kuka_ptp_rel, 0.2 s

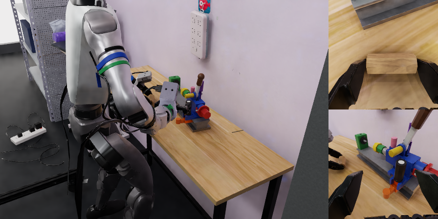R joints -13 -44 63 16 35 -39 2, 241 -45 119, 64 75 -17, 76 -65 0, 78. L joints 5 12 9 17 9 10 -34, 217 205 15, 67 -24 -70, -35 -94 -1, 70. Camera -87 -875 585, 28 83 -48, 95 -32 0

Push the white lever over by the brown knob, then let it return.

R: PTP_REL {A1 0.54, A2 1.00, A3 -0.46, A4 0.52, A5 0.59, A6 -1.35, A7 -0.26}
R: GRIP(79.1)
L: PTP_REL {A1 0.76, A2 0.12, A3 0.07, A4 -1.46, A5 -0.24, A6 0.63, A7 -0.39}
L: GRIP(75.2)
